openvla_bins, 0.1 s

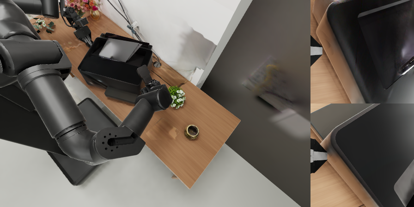R -62 -70 872, -37 -10 93, 82 -51 27, 0. L -395 -351 991, 37 72 59, -66 65 -38, 0. Camera 863, 4 -42 -90

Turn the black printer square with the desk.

128 130 127 128 129 129 0 134 124 129 130 129 128 0
